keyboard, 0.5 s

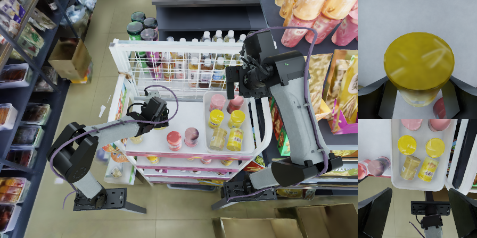R 210 573 387, -3 88 47, 100 1 5, 87. L -106 835 427, 10 76 65, 99 -14 2, 60. Camera 896, -1 89 46, 100 1 0

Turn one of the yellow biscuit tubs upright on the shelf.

L> d2 r14 w20 i21 q7 l6 x10
